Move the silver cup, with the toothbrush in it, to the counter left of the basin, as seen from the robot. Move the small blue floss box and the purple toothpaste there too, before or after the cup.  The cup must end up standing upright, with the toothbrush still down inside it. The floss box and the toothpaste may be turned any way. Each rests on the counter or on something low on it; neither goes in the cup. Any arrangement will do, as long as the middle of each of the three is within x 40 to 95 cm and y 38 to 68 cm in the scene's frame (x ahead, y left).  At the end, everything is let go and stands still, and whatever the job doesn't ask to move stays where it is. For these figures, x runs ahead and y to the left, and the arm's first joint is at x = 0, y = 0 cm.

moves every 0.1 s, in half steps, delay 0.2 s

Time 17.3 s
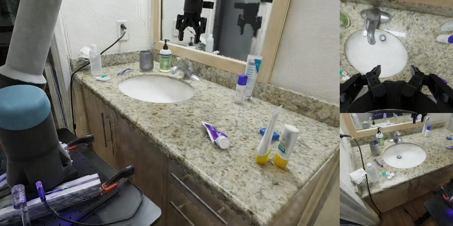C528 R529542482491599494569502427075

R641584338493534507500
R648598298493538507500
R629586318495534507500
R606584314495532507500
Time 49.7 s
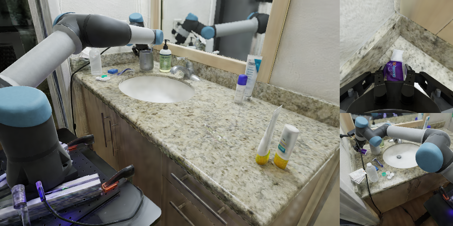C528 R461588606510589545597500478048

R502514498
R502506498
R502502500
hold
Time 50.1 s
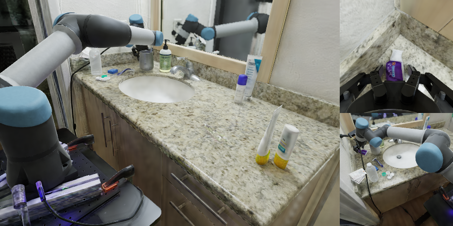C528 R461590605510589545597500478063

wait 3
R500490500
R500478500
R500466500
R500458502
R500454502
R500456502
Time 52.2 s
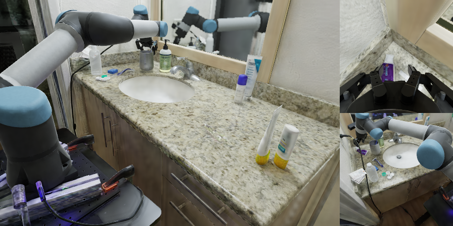C528 R468579604510589544597500478063

R498492500
R500494500
hold
hold
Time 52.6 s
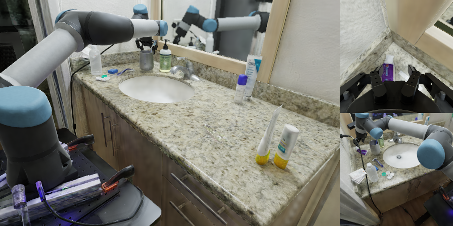C528 R468577604510589545597500478063

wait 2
R500494498
R500482490
R500464476
R499446460
R496432444
R493424428
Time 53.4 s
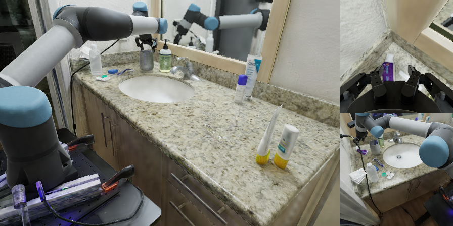C528 R467573602510589545597500478063

R490418412
R485418397
R480420382
R474428371
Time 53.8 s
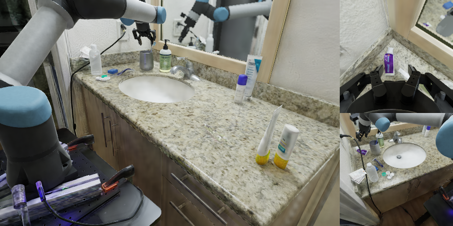C528 R466559588510589545597500478063

R469436363
R464448360
R462460363
R463472368
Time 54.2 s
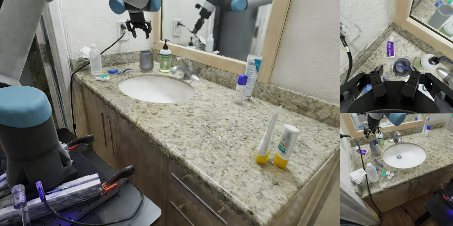C528 R460546565510589545597500478063

R466482382
R471492400
R478496425
R487500454
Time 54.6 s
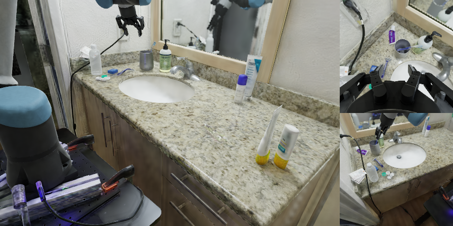C528 R453541542510589545597500478063

R494502481
R501504496
hold
R502504500
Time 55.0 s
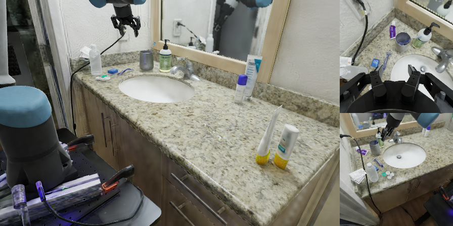C528 R451540534511589545597500478063

hold
hold
hold
hold
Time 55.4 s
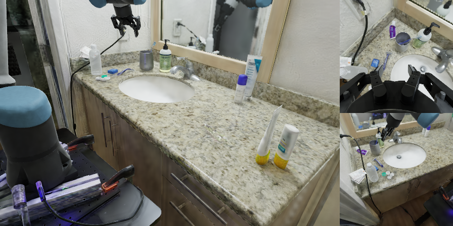C528 R451540534511589545597500478063

hold
hold
hold
hold
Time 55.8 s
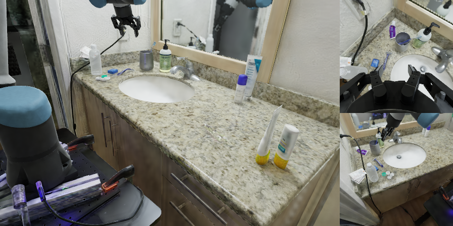C528 R451540534511589545597500478063

hold
hold
hold
hold
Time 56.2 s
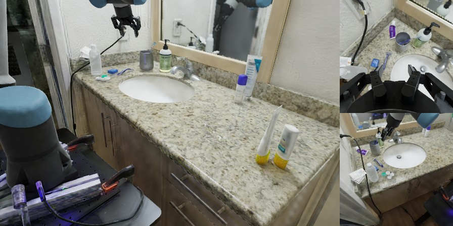C528 R451540534511589545597500478063

done
